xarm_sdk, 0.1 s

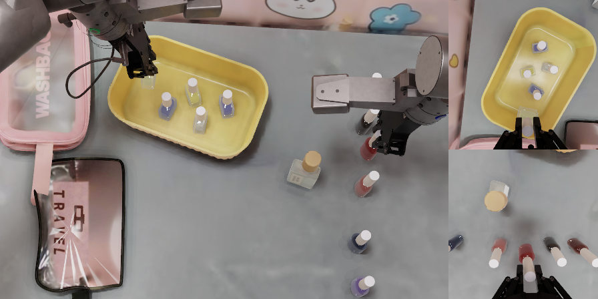R 457 -172 109, 1 11 -99, 100 0 1, 16. L 523 181 147, 6 -22 -97, -97 -24 -1, 15. Camera 147 30 966, 30 3 -95, 10 -99 0
right.set_servo_cartesian([456.6, -172.2, 108.6, 179.7, -6.0, 90.2])
right.set_gripper_position(190)
left.set_servo_cartesian([523.3, 180.9, 146.5, -179.6, -13.3, -76.0])
left.set_gripper_position(187)

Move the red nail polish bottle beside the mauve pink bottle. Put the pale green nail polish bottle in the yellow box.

right.set_servo_cartesian([456.4, -173.4, 94.3, 179.8, -6.0, 90.2])
right.set_gripper_position(67)
left.set_servo_cartesian([541.4, 181.2, 128.8, -180.1, -13.2, -72.4])
left.set_gripper_position(0)
